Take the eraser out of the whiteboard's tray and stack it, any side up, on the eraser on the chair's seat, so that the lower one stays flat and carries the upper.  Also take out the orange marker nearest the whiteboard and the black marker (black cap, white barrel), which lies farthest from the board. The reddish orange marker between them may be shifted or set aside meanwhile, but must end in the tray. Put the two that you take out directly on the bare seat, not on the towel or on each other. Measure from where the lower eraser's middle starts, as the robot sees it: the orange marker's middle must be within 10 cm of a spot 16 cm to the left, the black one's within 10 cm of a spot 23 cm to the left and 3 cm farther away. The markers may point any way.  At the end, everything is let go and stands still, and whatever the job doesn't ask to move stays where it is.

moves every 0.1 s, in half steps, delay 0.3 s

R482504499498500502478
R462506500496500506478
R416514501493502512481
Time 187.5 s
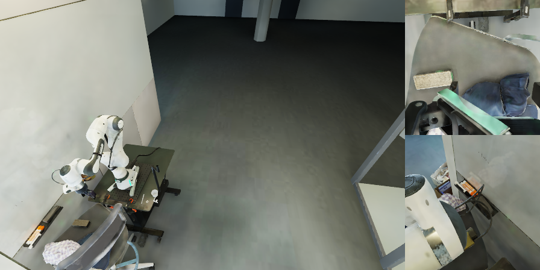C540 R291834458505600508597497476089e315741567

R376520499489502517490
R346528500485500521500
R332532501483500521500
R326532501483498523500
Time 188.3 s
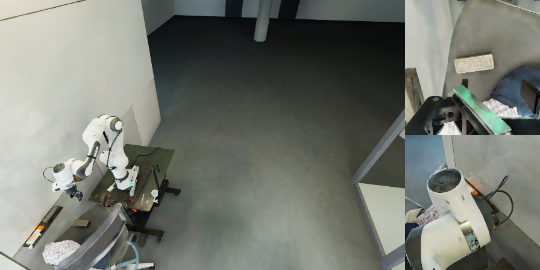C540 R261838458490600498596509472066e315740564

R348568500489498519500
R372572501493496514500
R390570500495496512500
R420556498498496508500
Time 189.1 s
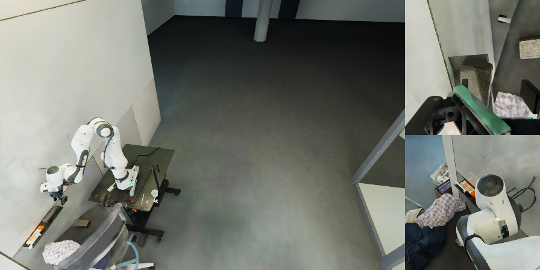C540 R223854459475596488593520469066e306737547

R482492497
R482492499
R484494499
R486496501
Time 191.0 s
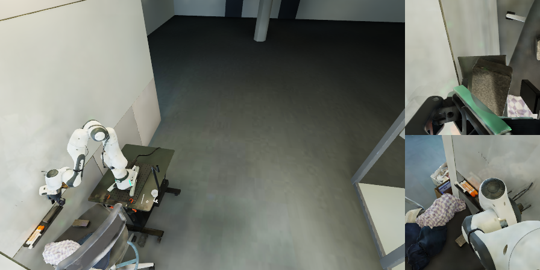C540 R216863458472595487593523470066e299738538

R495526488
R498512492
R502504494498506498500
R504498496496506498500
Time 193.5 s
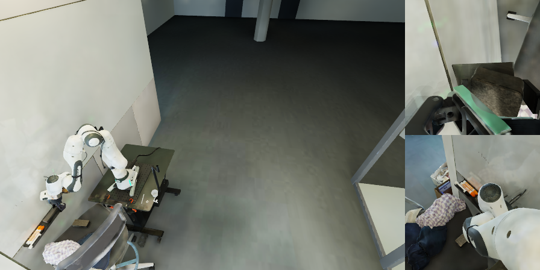C540 R213873456472595488592523468065e293740527

R500500502500500500460
R500500502500500500460
R500500502500500500460
hold
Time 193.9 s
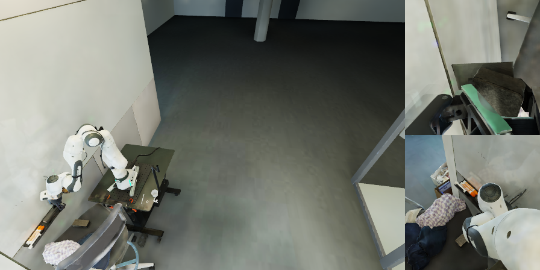C540 R213873456472595488592523469053e293740528

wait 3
R502478502
R506458502
R532430496500506500490
R555408489498512500490
R605422476498528502490
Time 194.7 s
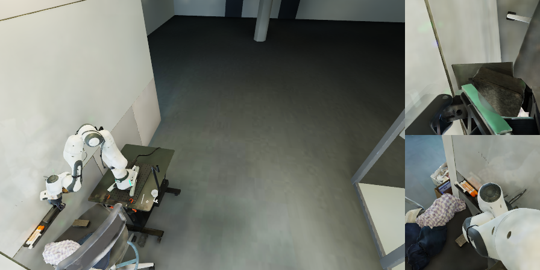C540 R213872456473595488592523468052e294739529

R643446472498540504490
R669480473500554506490
R675502475500562506490
R649528480500570506490
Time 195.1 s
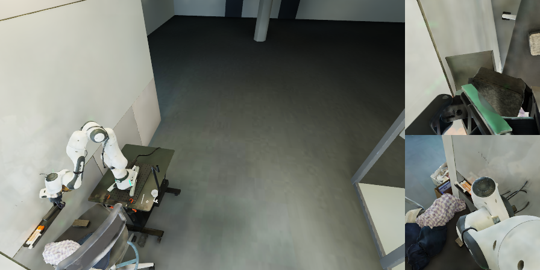C540 R222862454473596491589522460052e300738536

R621546481500576506490
R581568484500582506490
R555584483502584506490
R531602478502584506490
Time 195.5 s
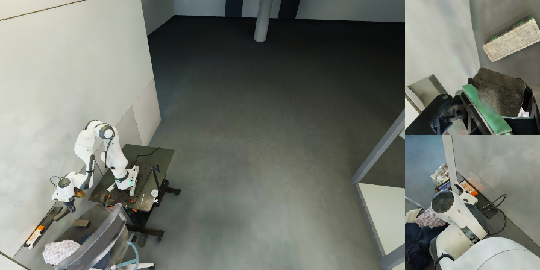C540 R248863450470596501572523434052e308737539

R515612473504584506490
R506622470504584506490
R504628468504582504490
R500624468504562504490
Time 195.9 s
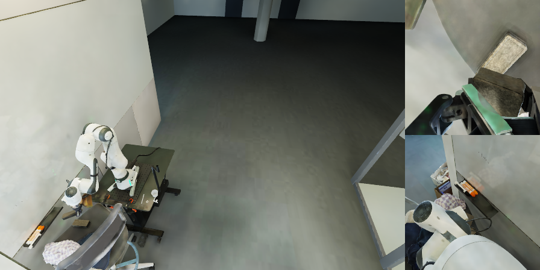C540 R259873451472595513537523410052e306738531

R496620472504540504490
R495594474502522502490
R493572474500510502490
R491552472
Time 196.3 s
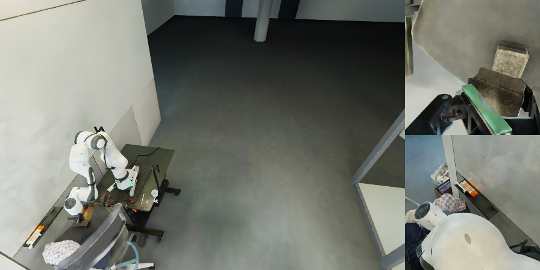C540 R262889450478594525500525403052e298742515

R489538475
R491528476494498502490
R493522478494498502490
R493518478494496502490
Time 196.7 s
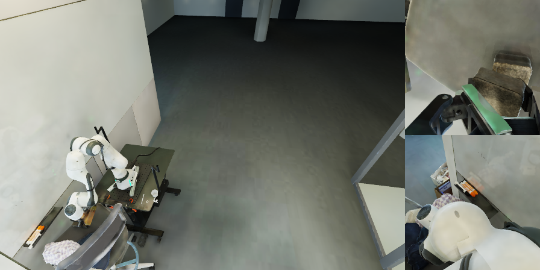C540 R262898450480594529493528404052e293747506

R495516478494496502490
R495514478494496502490
R495516480
R495514484
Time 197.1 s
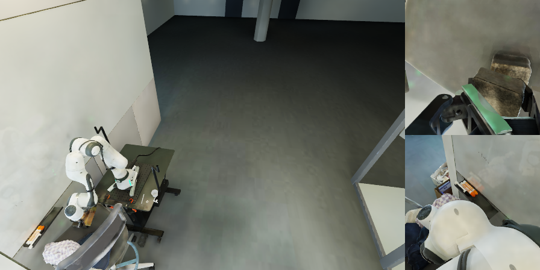C540 R261899449480594529492528404052e292748504

R497512490
R498506494
R500502496
hold
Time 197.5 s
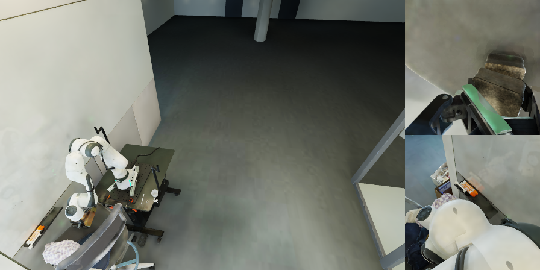C540 R261901447479594527494526404052e292748503

hold
hold
R500496502
R500496502
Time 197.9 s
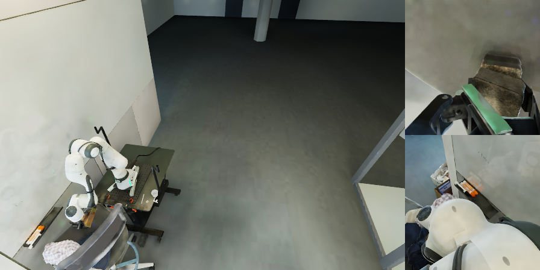C540 R261902446478594526494525403052e292749502

R500496502
R500496502
R500496502
R500496502
R500496502
R500496502
R500496502
R500498504
R500498504
R500498504
R500500504
R500500504502500500526
R500500504502500500526
R500500506502500500526
R500500504502500500520
R500500504502500500511
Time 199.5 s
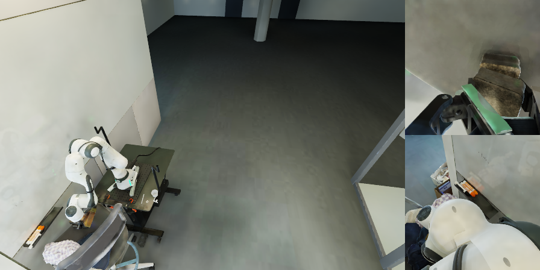C540 R261901446478594526494525403056e292749503

R500500504
hold
hold
hold
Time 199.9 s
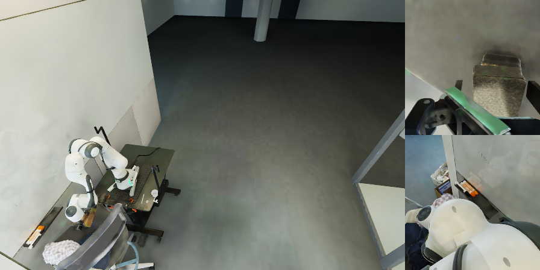C540 R261901446478594526494525403079e292749503

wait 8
R502480498
R504462496
R506416492
R509376485500496498500
R493352478502476498500
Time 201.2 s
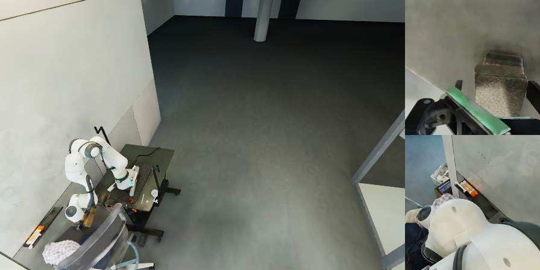C540 R260901447478594527493526404079e292748504

R472344471506456498500
R450368469508438498500
R436394467512428497500
R424422466514422497500
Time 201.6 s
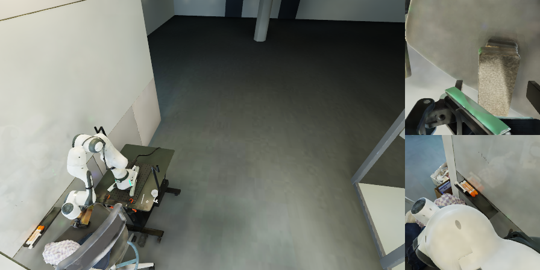C540 R259885445476593527498527404079e297744512

R410438465516420499500
R398450461516418501500
R391458456514418501500
R387466450512416501500
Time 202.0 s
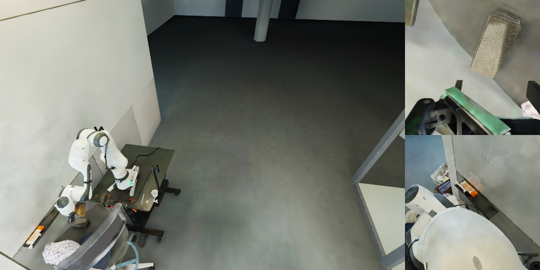C540 R252868440468592521531531410079e301740521

R385474444512416499500
R381484440512414499500
R376492437512414499500
R378502434510418501500
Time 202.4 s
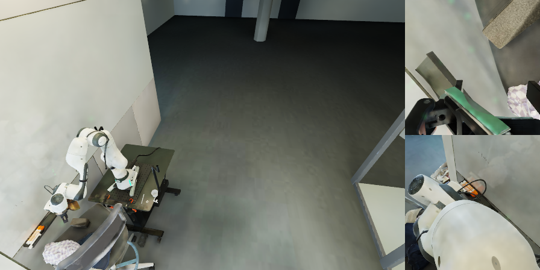C540 R238861436461591514563538432079e300740522

R382510436510424501500
R405514443508440502500
R425514452506454502500
R452514461502470500500
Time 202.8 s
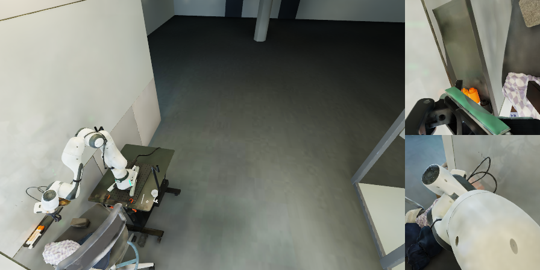C540 R222857430457590503584541465079e297741521

R470512468498482500500
R481512473498490500500
R483510475496492500500
R483510477496494500500
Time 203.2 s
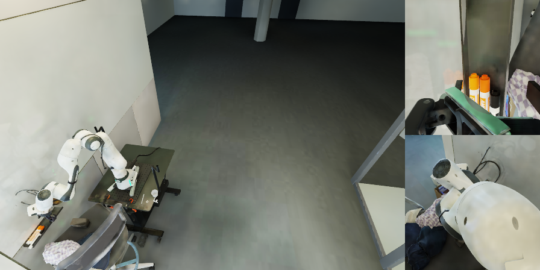C540 R213857427457590499589542484079e293742517

R485510477496494500500
R485510483
R487510489
R492506494
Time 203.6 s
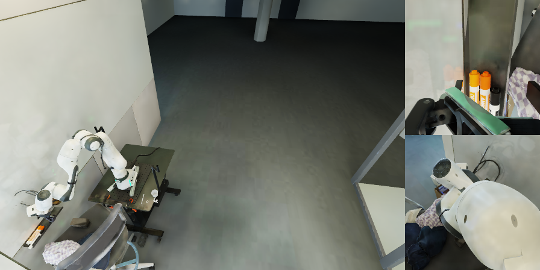C540 R213857425457590497590542486079e292743517

R496500498
hold
R502496502
R504496502
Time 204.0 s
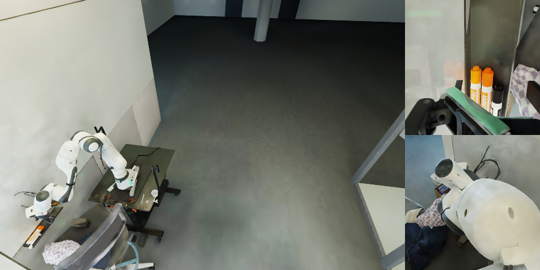C540 R211859424457590496590542487079e291744515

R504496504
R504496504
R504496504
R504496504
R504496504
R504498504
R504498504
R504500504
R504500504
R504502504
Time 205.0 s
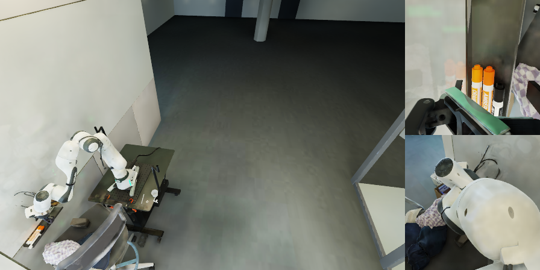C540 R211859423457590495590542487079e290744515

R504502504
R504500502
hold
hold
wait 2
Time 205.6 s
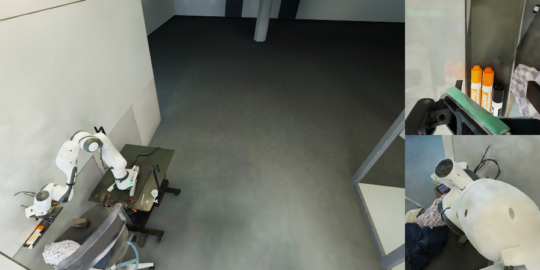C540 R211859424457590495590542488079e291744515

hold
R496522508504502500500
R493544514508504498500
R485578525512506497500
R478606529516510497500
R471608526514510499500
R471600518512510499500
R472576500506508500500
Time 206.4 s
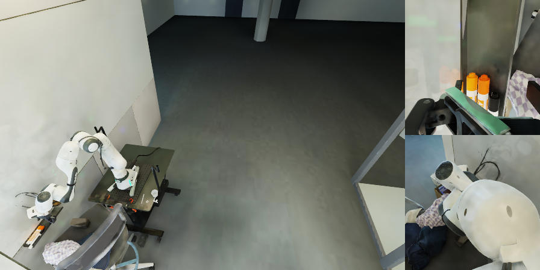C540 R212863426458591499590542489079e290744514

R471558486
R473540473
R474530465
R478522461
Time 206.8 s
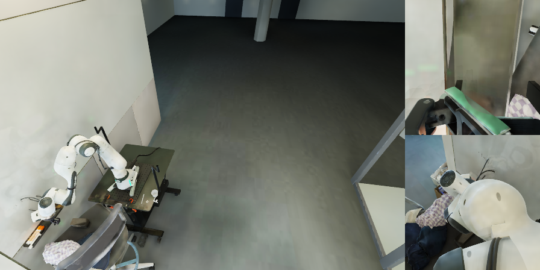C540 R210877431459591506591541489079e285748508

R480518457
R480516455
R479516451
R479514447
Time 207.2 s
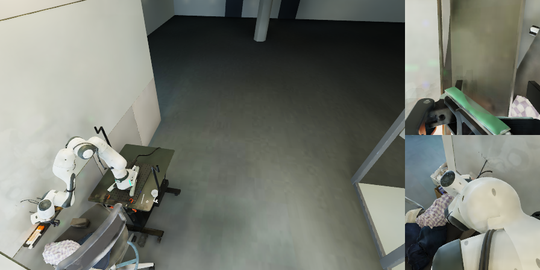C540 R209880430459591507590541489079e283750505

R481516441
R481516439
R483516437
R485516441
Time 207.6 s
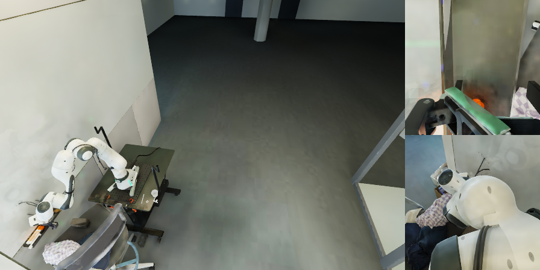C540 R208880425458591505590542489079e282752503

R487516445
R490516458
R491518472
R491516482
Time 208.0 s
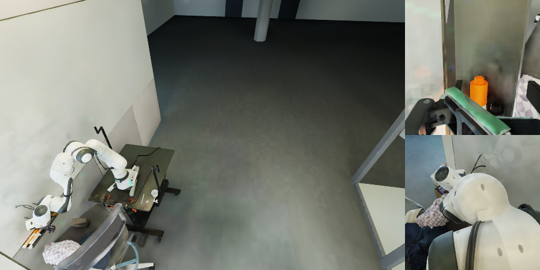C540 R206879418458590505590543489079e281755499

R493516486
R493514488
R495514488
R495514490
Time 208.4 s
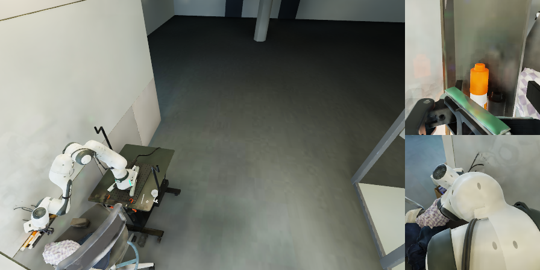C540 R206880415457590505590543489079e280756497

R498510492
R498506494
hold
hold
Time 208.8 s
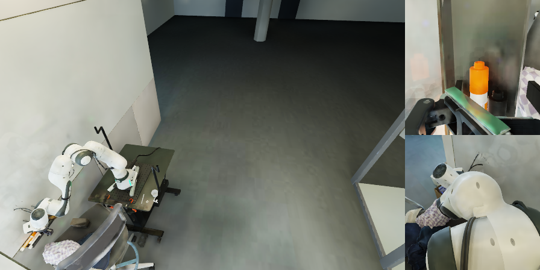C540 R205881414458591506590542487079e280757496

hold
R500498504
R502498504
R500498504
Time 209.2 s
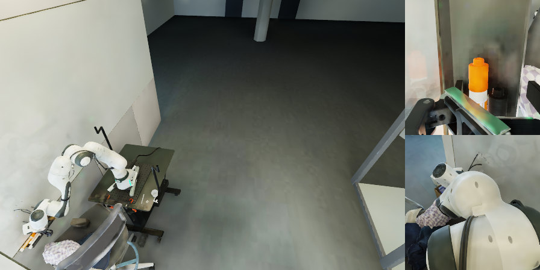C540 R205882413459591506590542486079e279759495

R500498504
R500498504
R500498504
R500498504
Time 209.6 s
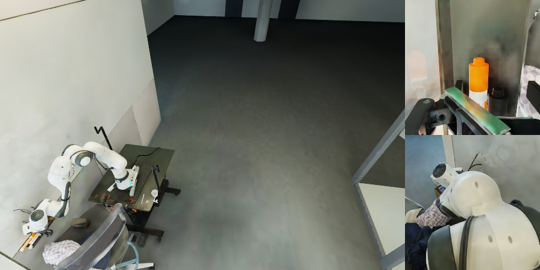C540 R205882413459591506590542487079e279758496

R500498504
R500498504
R500498504
R500498504
R500498504
R500498504
R507486510
R515476515
R529444512
R542416508
R548404467504500508460
R552404431507502516460
R542432382511504523460
R524458343512508531464
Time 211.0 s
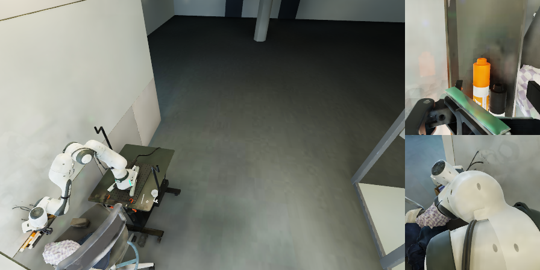C540 R207875414458591506590542487077e282755498

R503484336512508533473
R487504338510510534482
R475516369508510530491
R468516398503508526500
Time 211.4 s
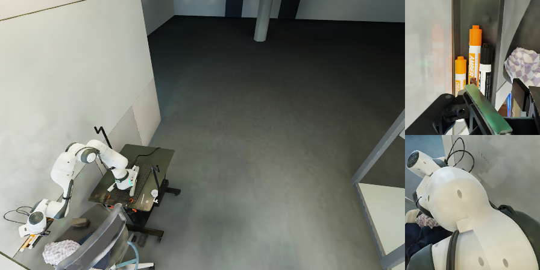C540 R215861401451586511586550490043e288755495

R468512430501508520500
R471508453499506514500
R476502469497506512500
R481502477497504510500
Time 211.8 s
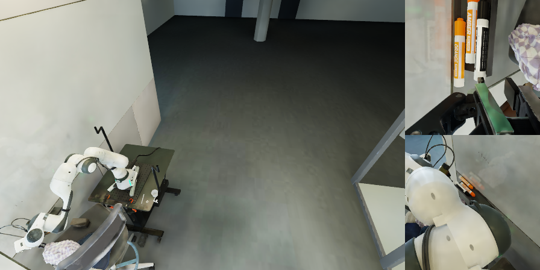C540 R216861386443581517581559492030e288766482

R485502481499504510500
R487504483499504510500
R489506485498504508500
R493508488498502506500
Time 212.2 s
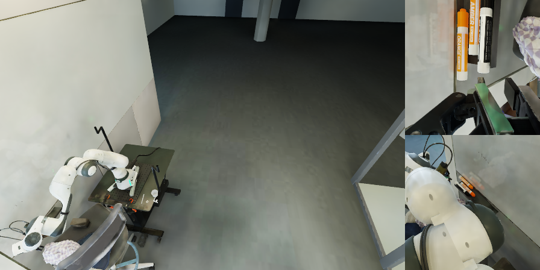C540 R214861383442579517579560491030e288770479

R496504494
hold
R500496502
R500496504
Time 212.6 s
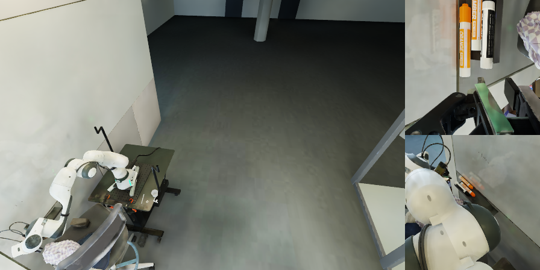C540 R213862381439577518577563490030e288773477

R502496504
R502498504
R502498504
R502498504
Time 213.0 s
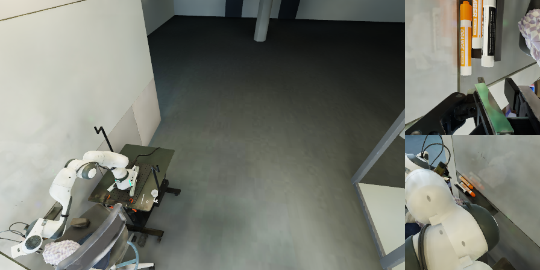C540 R213862380439577518576564489030e288773477

R502498504
R502498504
R502498504
R502498504
R502498504
R502500504
R502502504
R502502504
R502502504
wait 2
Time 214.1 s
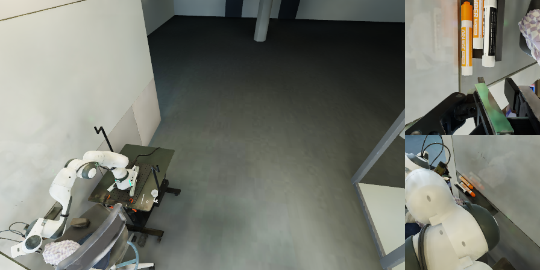C540 R213862380439577518576564489030e288773477

hold
hold
hold
hold
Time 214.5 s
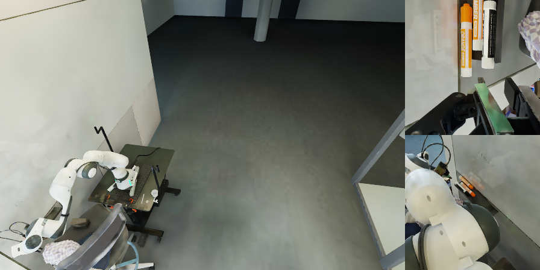C540 R213862381439577518577563489030e288773477

R486518499
R472534500
R458550500
R448562497
R448564495
R452558493
R466542494
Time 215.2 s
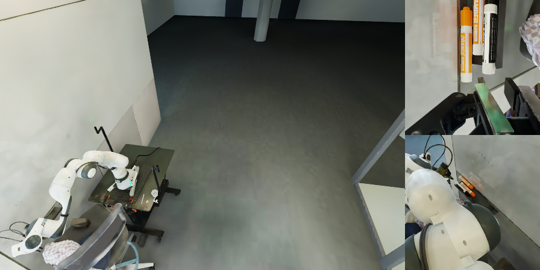C540 R211865383439577519577563489030e287773477

R476526493
R482516493
R482514493
R482512493
